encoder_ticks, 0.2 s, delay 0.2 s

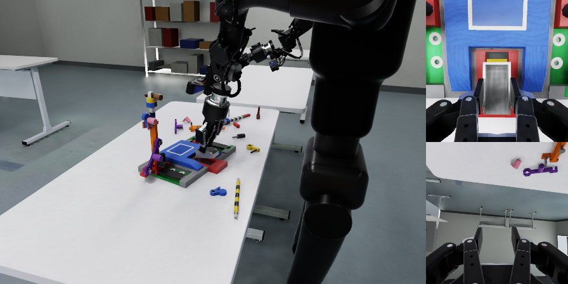R joints 87 -70 -41 100 102 19 4, 460 -349 235, 86 23 -46, -28 96 -5, 44. L joints -99 -1 44 -82 10 -5 26, 378 93 66, 26 -5 -96, -18 -98 0, 34. Camera 28 912 470, 34 -85 -40, -93 -37 0
3043,1246,1582,3191,3205,2261,2098,44,923,2036,2553,1118,2164,1986,2348,34

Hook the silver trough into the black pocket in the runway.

3043,1246,1582,3191,3205,2261,2098,45,945,2043,2533,1129,2188,1985,2364,0
